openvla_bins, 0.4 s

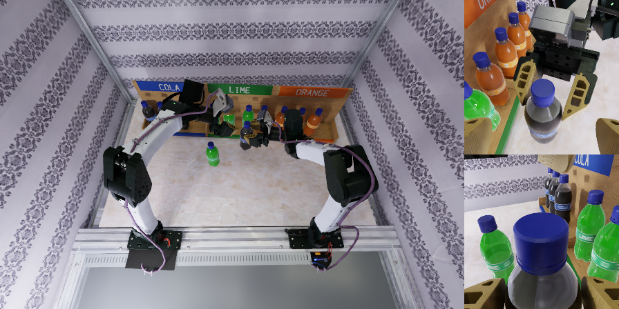R 64 -93 827, -95 -12 28, 25 -82 52, 54. L 7 -126 763, 90 13 42, 12 85 -52, 75. Camera 848, -1 -49 -87

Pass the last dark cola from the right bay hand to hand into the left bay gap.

128 128 128 128 128 128 35 128 128 128 128 128 128 202
